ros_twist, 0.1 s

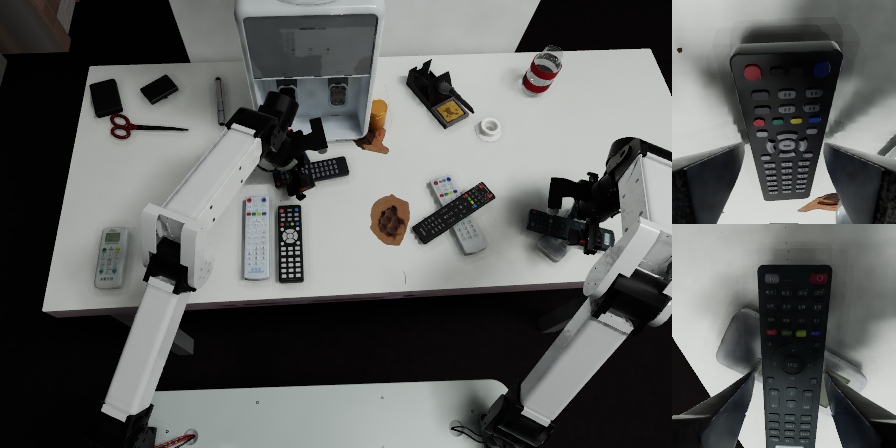R 365 -512 36, -2 1 -100, 95 -32 -3, 58. L 517 17 15, 14 -43 -89, 98 19 6, 59. Camera -3 -4 893, 41 -4 -91, -3 -100 3

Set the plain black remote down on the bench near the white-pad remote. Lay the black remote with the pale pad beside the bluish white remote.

right_twist: {linear: {x: -0.001, y: 0.001, z: -0.003}, angular: {x: -0.06, y: -0.01, z: 0.00}}
right_gripper: {position: 0.017}
left_twist: {linear: {x: 0.000, y: 0.002, z: -0.008}, angular: {x: 0.00, y: 0.00, z: 0.00}}
left_gripper: {position: 0.016}
